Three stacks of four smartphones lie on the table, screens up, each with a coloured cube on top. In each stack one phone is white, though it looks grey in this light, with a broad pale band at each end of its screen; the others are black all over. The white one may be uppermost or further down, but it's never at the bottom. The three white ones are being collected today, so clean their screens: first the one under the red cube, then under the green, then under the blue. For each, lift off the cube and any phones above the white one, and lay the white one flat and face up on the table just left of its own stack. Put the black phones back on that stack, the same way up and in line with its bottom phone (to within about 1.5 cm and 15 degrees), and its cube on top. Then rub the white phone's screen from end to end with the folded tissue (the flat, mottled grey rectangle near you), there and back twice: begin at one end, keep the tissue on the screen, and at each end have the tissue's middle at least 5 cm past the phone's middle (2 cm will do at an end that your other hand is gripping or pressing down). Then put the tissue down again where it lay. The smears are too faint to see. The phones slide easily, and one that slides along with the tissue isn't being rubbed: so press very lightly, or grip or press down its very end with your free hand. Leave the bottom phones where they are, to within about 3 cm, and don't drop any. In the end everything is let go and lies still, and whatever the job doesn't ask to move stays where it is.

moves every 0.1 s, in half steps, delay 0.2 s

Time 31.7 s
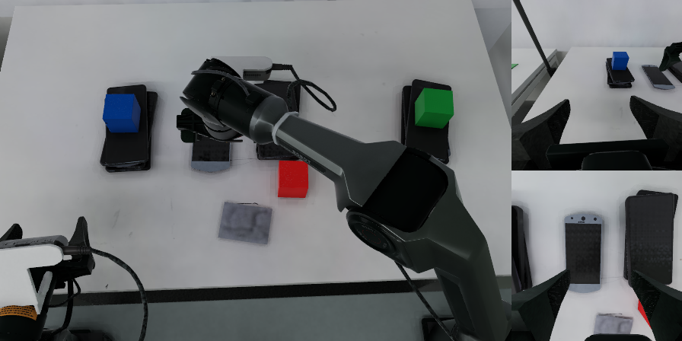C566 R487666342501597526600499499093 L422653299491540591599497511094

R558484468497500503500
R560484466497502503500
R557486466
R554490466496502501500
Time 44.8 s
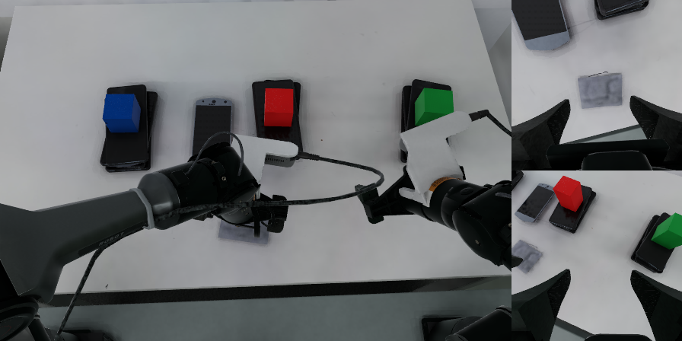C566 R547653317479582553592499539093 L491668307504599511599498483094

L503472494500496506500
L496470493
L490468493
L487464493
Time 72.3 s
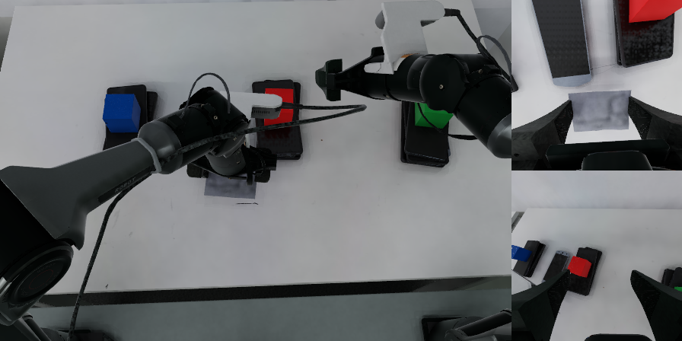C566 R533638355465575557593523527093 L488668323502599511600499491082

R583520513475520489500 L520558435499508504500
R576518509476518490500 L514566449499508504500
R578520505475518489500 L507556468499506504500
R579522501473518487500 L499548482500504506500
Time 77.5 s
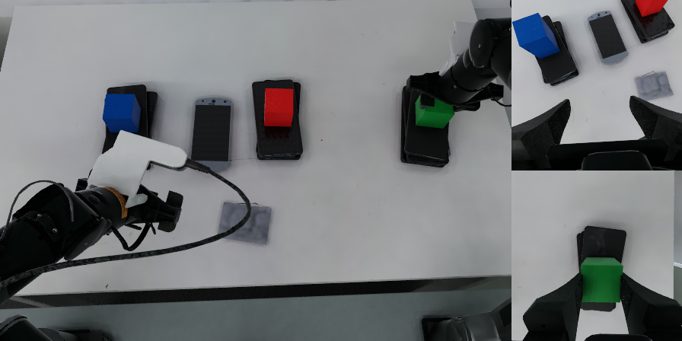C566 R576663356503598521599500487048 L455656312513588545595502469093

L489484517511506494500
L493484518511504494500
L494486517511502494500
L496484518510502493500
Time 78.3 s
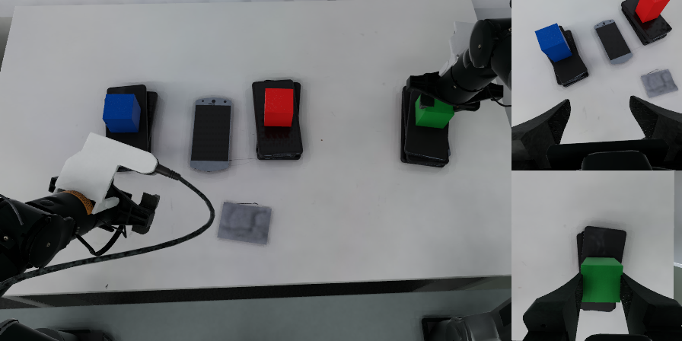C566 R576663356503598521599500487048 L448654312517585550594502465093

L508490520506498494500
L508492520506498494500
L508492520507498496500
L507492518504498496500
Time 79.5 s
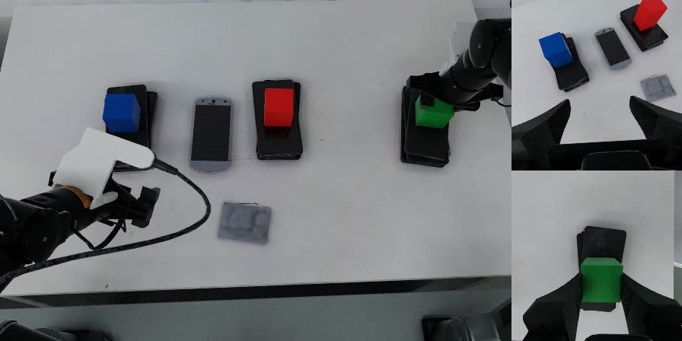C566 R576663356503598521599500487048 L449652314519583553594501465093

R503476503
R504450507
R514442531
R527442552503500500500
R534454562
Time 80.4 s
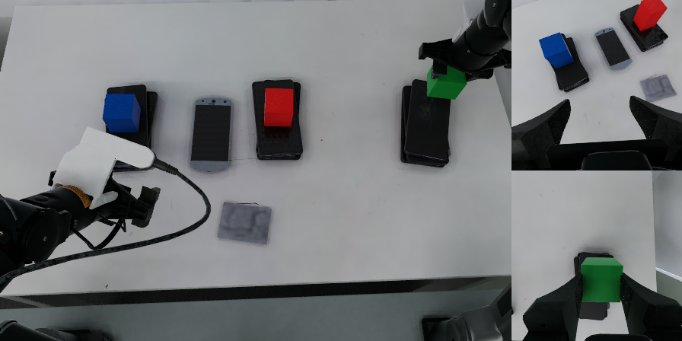C566 R582657369504598521599499487048 L449652314519582553594501465093

R538482570508500500500
R532484561510500501500
R521504538506500503500
R511514520500498503500
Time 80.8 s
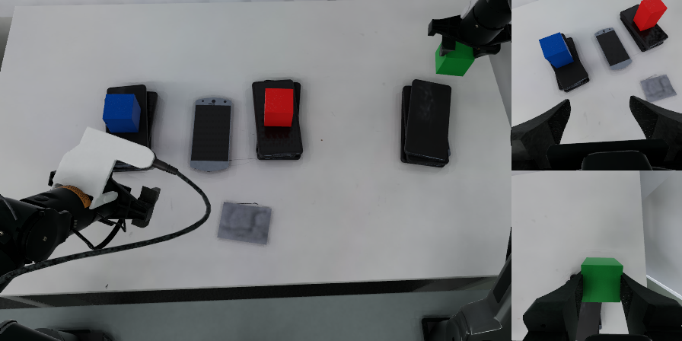C566 R588659382504597522599499487048 L449652314519582553594501465093

R504518510
R503508511501498501500
R504496513
R504484510
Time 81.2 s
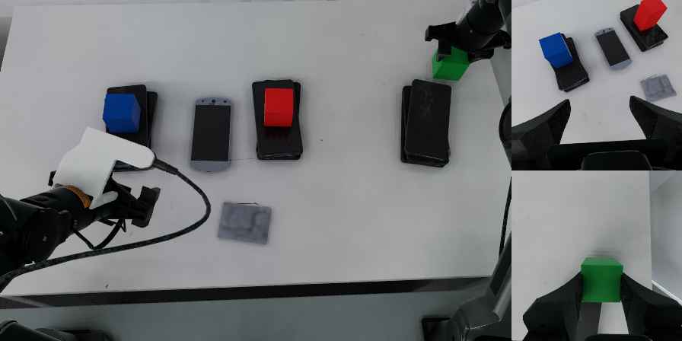C566 R590668385504598519599499487048 L449652314519582553594501465093

R504476510507500501500
R504478507507500501500
R503482506507500501500
R504488504507500501500
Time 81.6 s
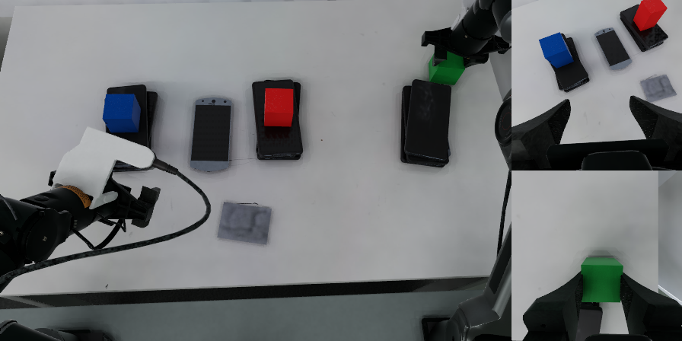C566 R590672385504598518599499487048 L449652314519582553594501465093

R503492500
R503498500
R501498499
hold
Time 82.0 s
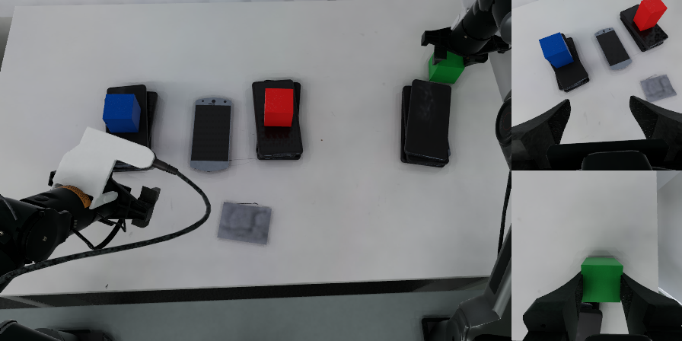C566 R590672386504598520599499487048 L449652314519582553594501465093

R503498497
R503498497
R501498496
R501498496
R503498497
R503498497
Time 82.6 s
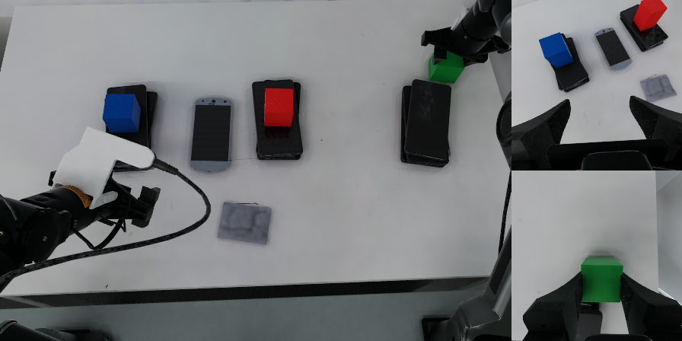C566 R590672386504598521599499487048 L449652314519582553594501465093

R503498497
R503498497500500503520
R503498497500500503520
R501492496500500503512
R501472501
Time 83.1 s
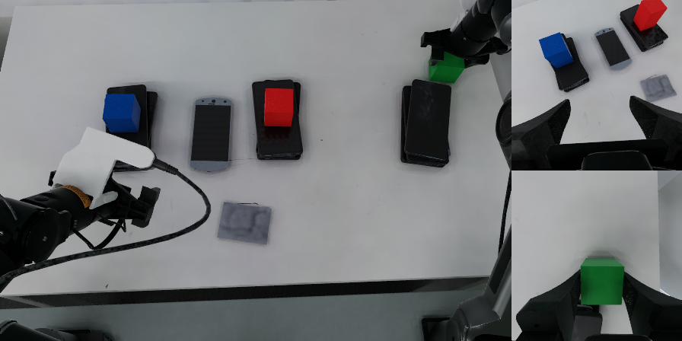C566 R591674386504598520599499487061 L449652314519583553594501465093

R500466506506500500500
R499470504
R500458503
R499448501
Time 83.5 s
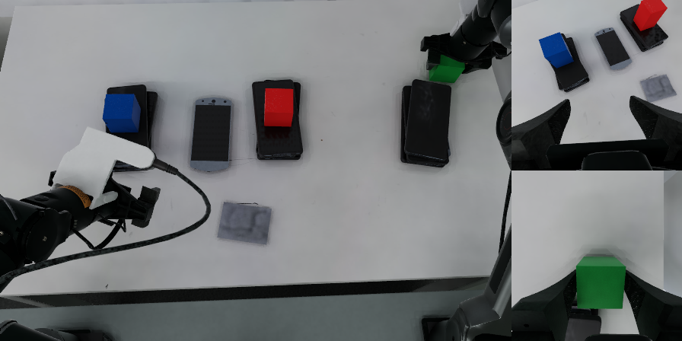C566 R591674386503598519599500487067 L449652314519583553594501465093

R489440477500500500526
R479438453499502501526
R467456432499504501514
R461480421496506501500
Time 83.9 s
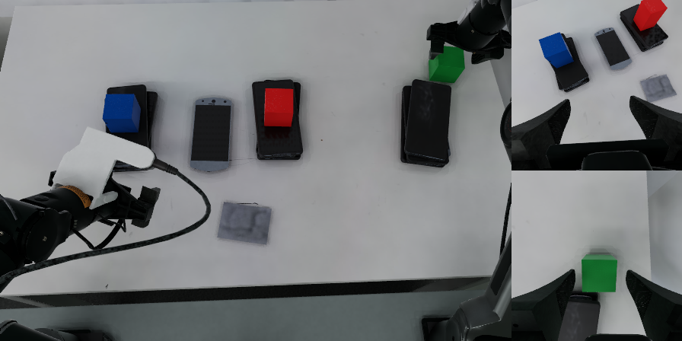C566 R591666385503598521599500487086 L449652314519583553594501465093

R459498430497506500500
R459504433
R464504435500504500500
R469506438
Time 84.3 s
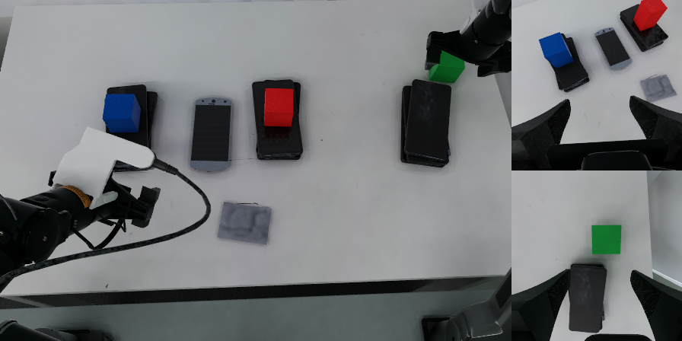C566 R586660373503598520599501485093 L449652314519583553594501465093

R480508460499504499500
R483512469
R485516470
R485516470
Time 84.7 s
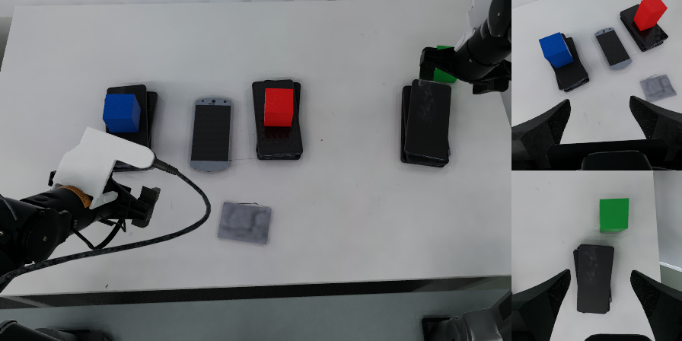C566 R580657363502598521598502482093 L449652314519583553594501465093

R487516473496502499500
R490518479
R490520482
R490520484
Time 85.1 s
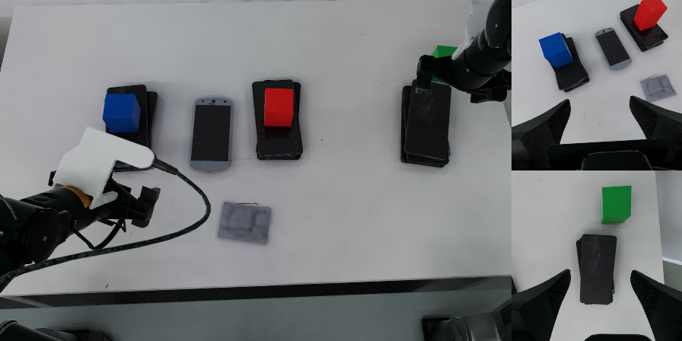C566 R578656358502598521598502481093 L449652314519583553594501465093

R492520486
R492520486
R494522489496502496500
R497522494494502497500
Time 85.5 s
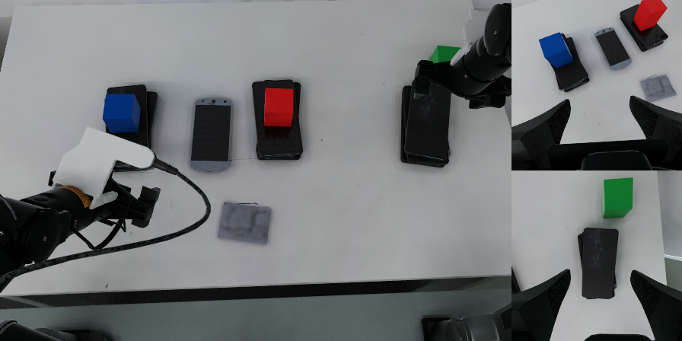C566 R577656355502598521598502481093 L449652314519583553594501465093

R499524499
R500524500
R500524500
R500524500
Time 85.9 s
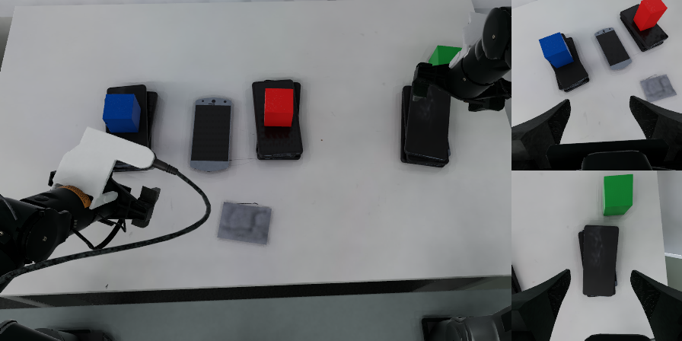C566 R576655354503598521598502480093 L449652314519583553594501465093

R500522500
R500518500
R500512500
R500506500
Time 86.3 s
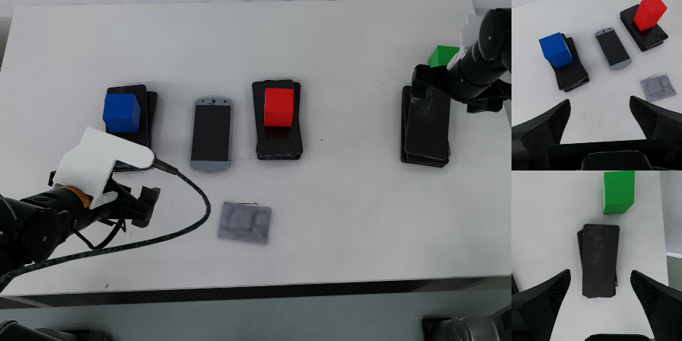C566 R576657354503598520598501480093 L449652314519583553594501465093

hold
hold
hold
R501520504496502501500
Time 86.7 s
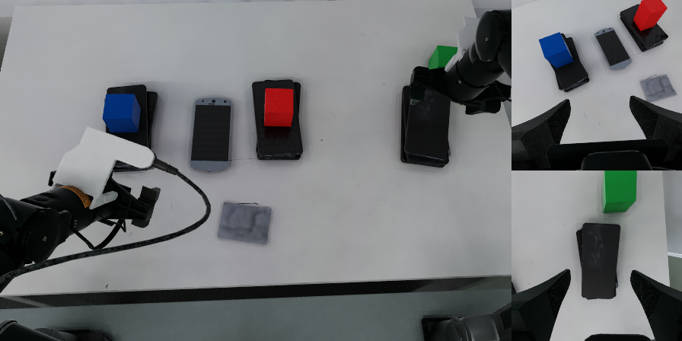C566 R576658354503598519598500480093 L449652314519583553594501465093

R501536510493502501500
R501540513490504501500
R500534511493504501500
R500524508
R501518504
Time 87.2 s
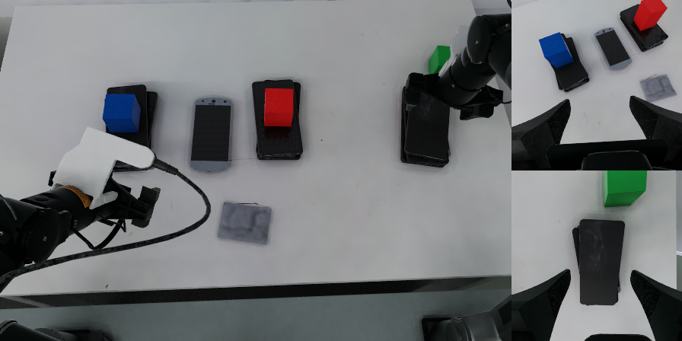C566 R576664354503599514598500479093 L449652314519583553594501465093

R501516504
R500516500499502501500
R501512499
R500512497
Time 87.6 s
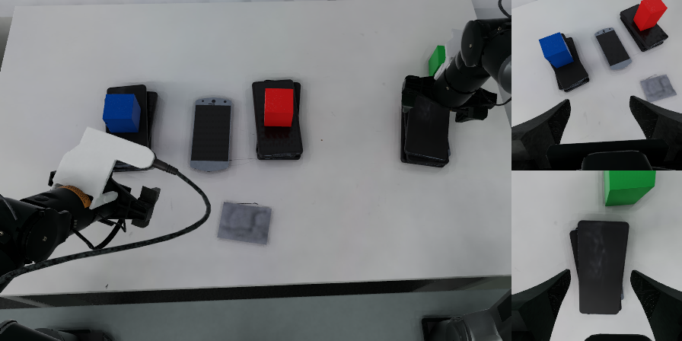C566 R576668355503599514598500478093 L449652314519583553594501465093

R500514497
R500512497
R500506497
hold
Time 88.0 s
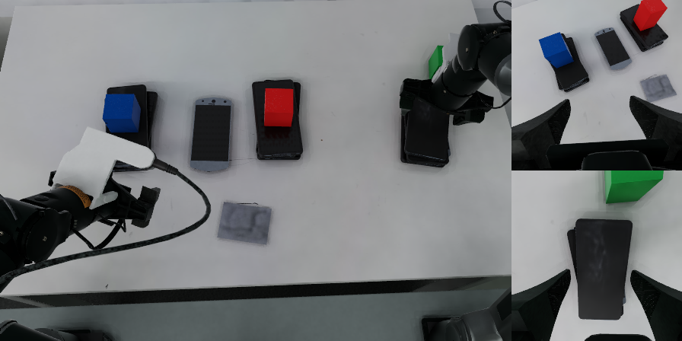C566 R576671355503599513598500478093 L449652314519583553594501465093

R501498499500500500495
R501498499499500501495
R500498497499500501490
R501498499500500500490
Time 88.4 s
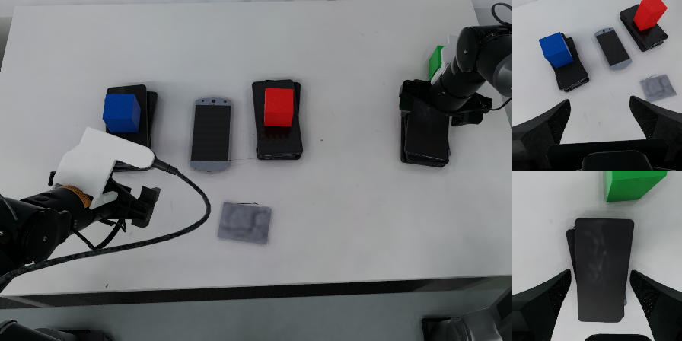C566 R576671355503599513598500478090 L449652314519583553594501465093

R501498499500500500490
R501498499499500501490
R501498499500500500490
R500498497500500500490
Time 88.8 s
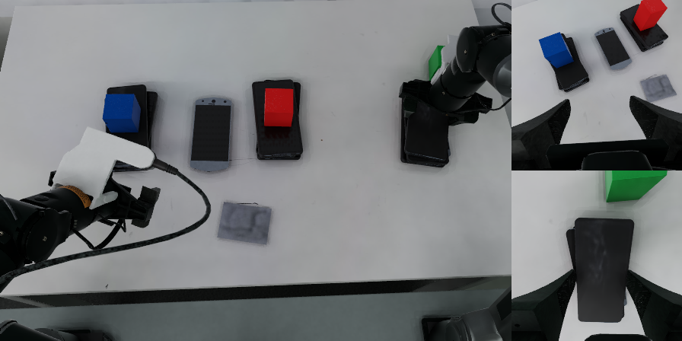C566 R576671355503599513598500478075 L449652314519583553594501465093

R500498497500500500495
R500498497500500500495
R500500497500500500495
R500500497500500500505
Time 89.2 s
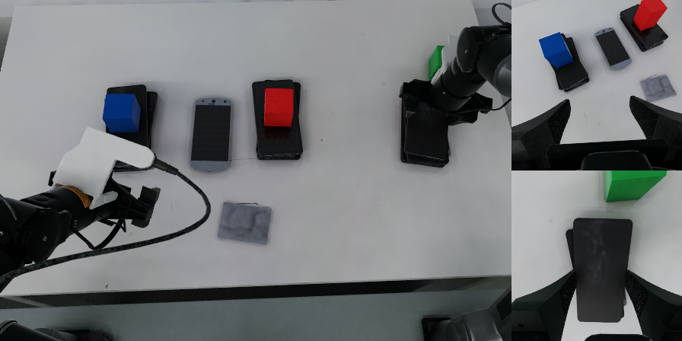C566 R576671355503599513598500478073 L449652314519583553594501465093

hold
hold
hold
hold
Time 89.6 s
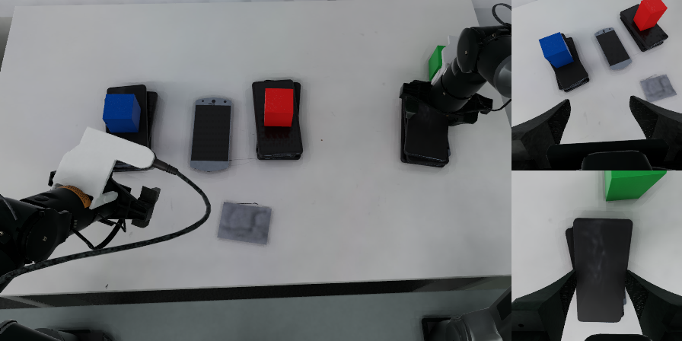C566 R576671355503599513598500478073 L449652314519583553594501465093

R503482497500502500500
R504464493
R516466465500508500500
R524472445503510500500
R527484445503512500500
R530492442503512500500
R531496441503512500500
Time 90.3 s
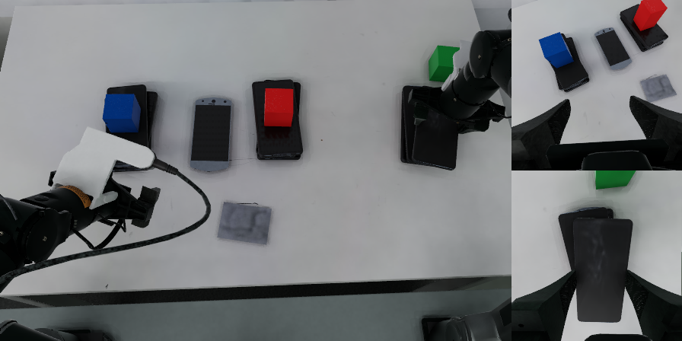C566 R578667347503599511597499475073 L449652314519583553594501465093

R530498445504512499500
R531500441504512499500
R533502439504512499500
R533502442504510499500
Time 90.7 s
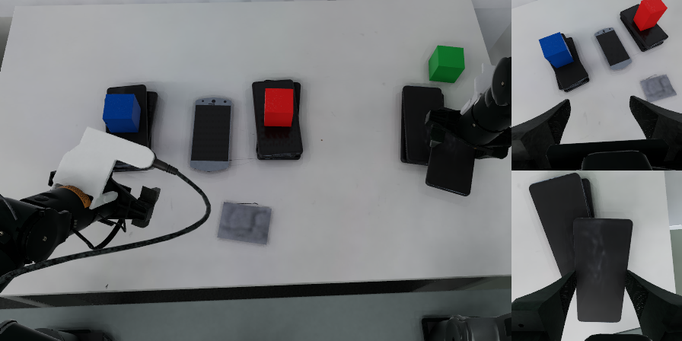C566 R583666336504599511595500469073 L449652314519583553594501465093

R534506441501510499500
R534510441501508499500
R531512444501508499500
R523528463501508499500
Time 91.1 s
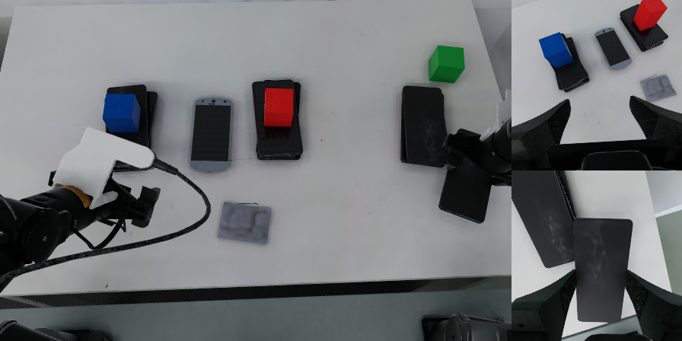C566 R587666325504599512593500463073 L449652314519583553594501465093

R516540482500506500500
R511544494500506500500
R508540500
R507538501
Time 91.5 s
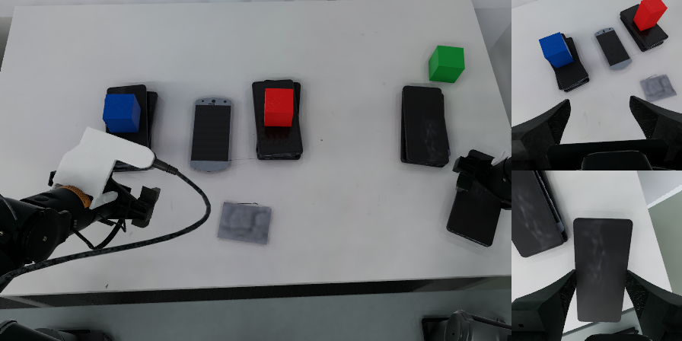C566 R591669316505599512591500458073 L449652314519583553594501465093

R507534501499504499500
R508532500
R507528501
R506528503
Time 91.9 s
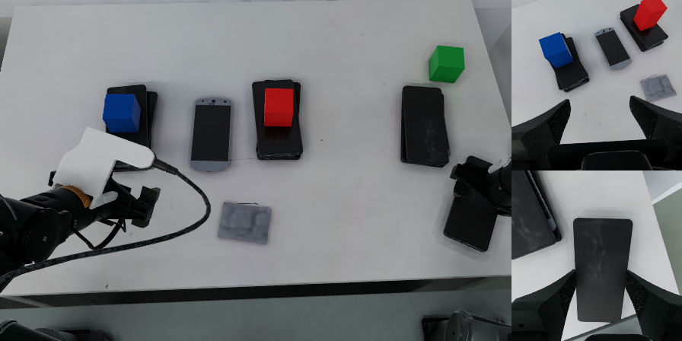C566 R591673315505599513590501457073 L449652314519583553594501465093

R504528504
R504528504
R504522504
R504518504
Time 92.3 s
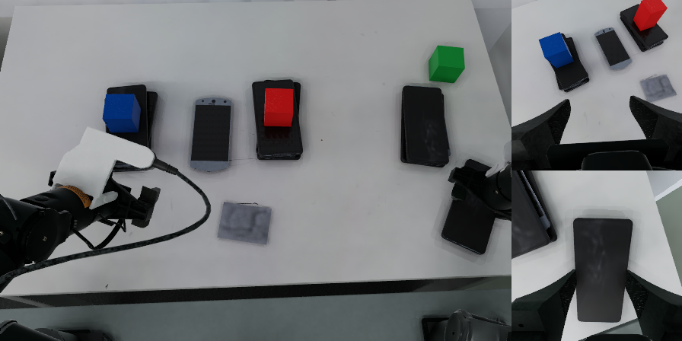C566 R591676315506599513590501456073 L449652314519583553594501465093

R504514504
R504514504
R504514504
R504514504
R504510504
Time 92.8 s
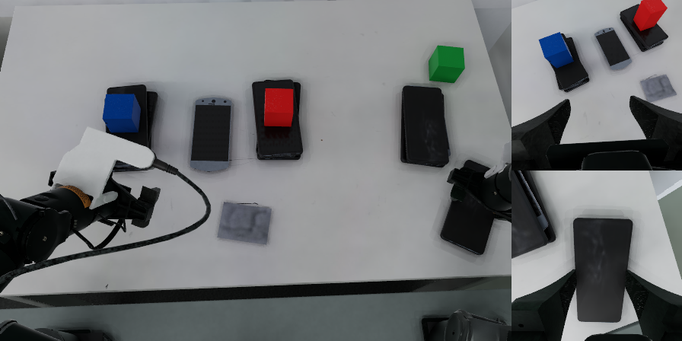C566 R592677315506599513590500456073 L449652314519583553594501465093

R503504506
R501500504
R501500504
hold
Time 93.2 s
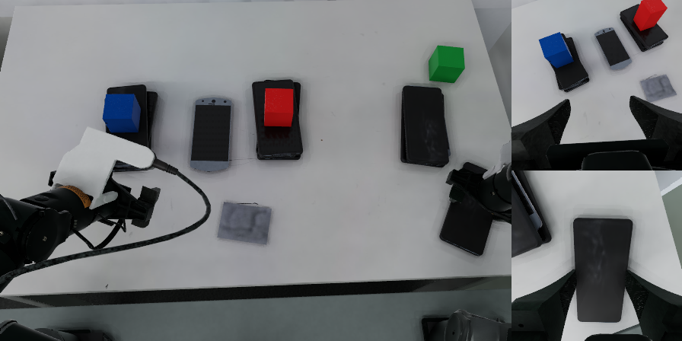C566 R592678315506599512590500456073 L449652314519583553594501465093

R501500501500500500514
R500500500500500500514
R500500500499500501509
hold
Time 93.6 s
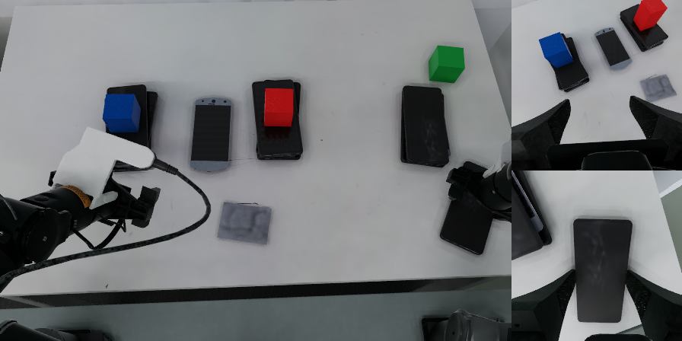C566 R592678315506599512590500456078 L449652314519583553594501465093

R499502496
R497502494
R496480499
R494460503500498500500
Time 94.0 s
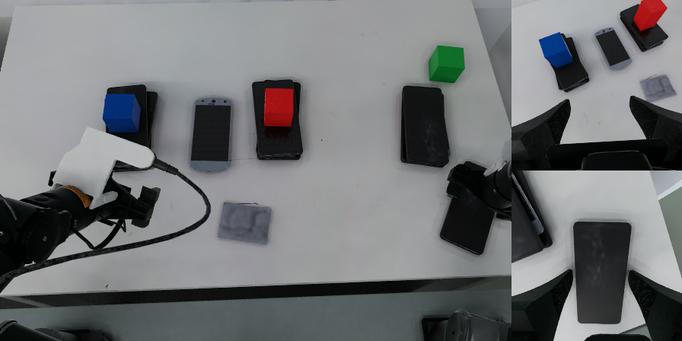C566 R592678316506599513590500456086 L449652314519583553594501465093

R483448528503492500507
R471448551503488500507
R466456562503486500500
R463462565503486500500
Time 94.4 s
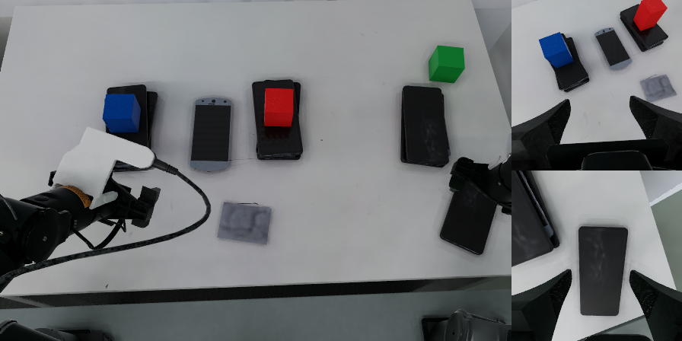C566 R592673319506599513590500457091 L449652314519583553594501465093

R461468566501488501500
R461470569503488500500
R461468572503488500500
R463468570503488500500
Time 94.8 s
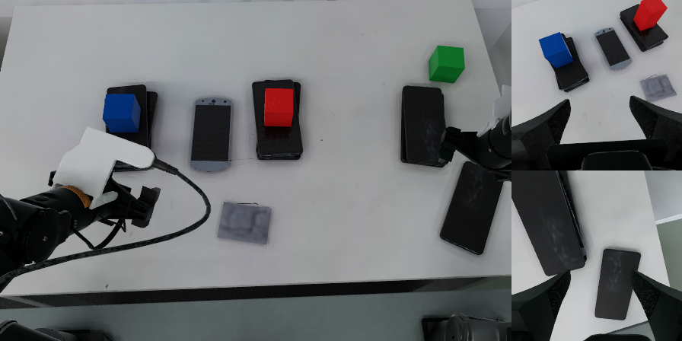C566 R587667330506599515594500466093 L449652314519583553594501465093

R464468563503490500500
R471474545503492500500
R474480539503494500500
R479482535503494500500
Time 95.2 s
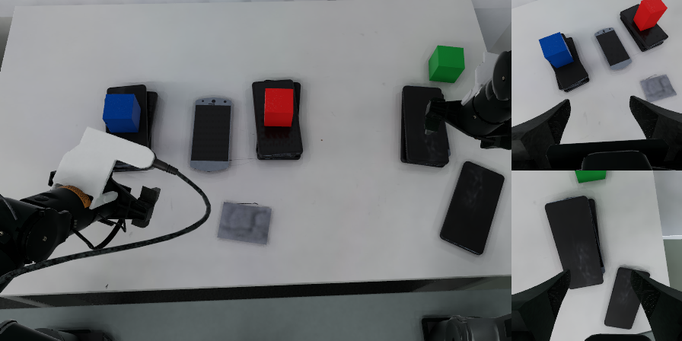C566 R583664341505598517596500472093 L449652314519583553594501465093

R479484535504494501500
R480484528504494501500
R483484523504496501500
R483482520504496499500
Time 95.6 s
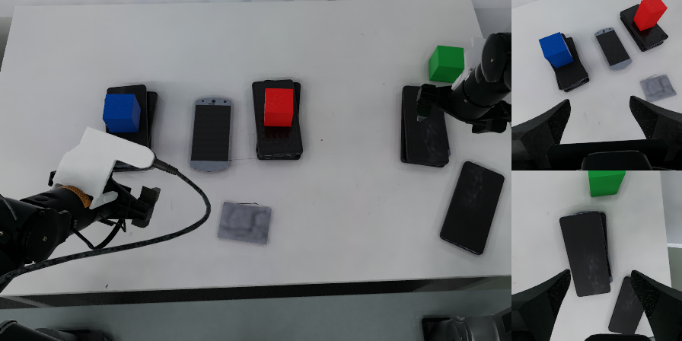C566 R579663348505598517597500475093 L449652314519583553594501465093

R484482518504496499500
R486480517506496500500
R489480517506496500500
R490480515506496500500
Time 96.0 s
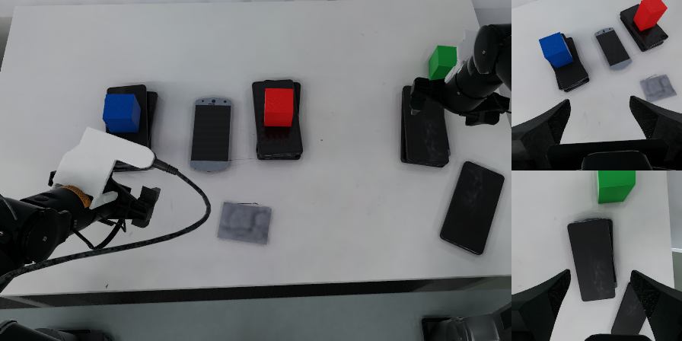C566 R578663351504598517597500477093 L449652314519583553594501465093

R490480510
R493482504
R493482501
R493480501
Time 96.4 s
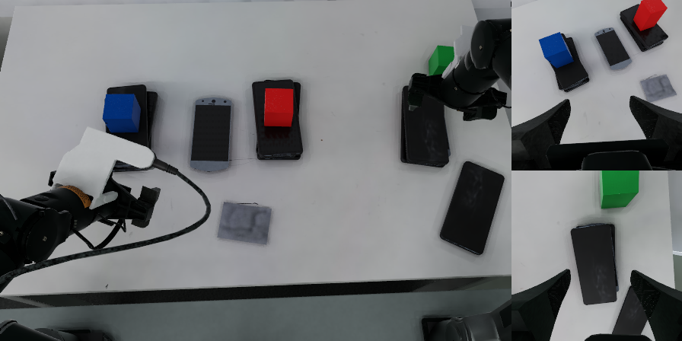C566 R577663353504598518598500478093 L449652314519583553594501465093

R493480501
R494482503
R497484503
R499488501
R500494500
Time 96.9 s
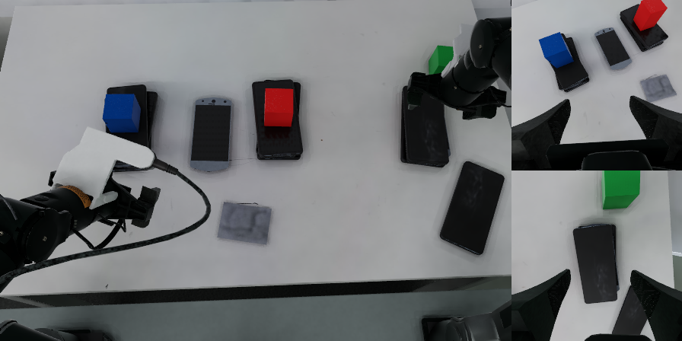C566 R576662353504598518598500479093 L449652314519583553594501465093

hold
hold
hold
R496522501494492500500
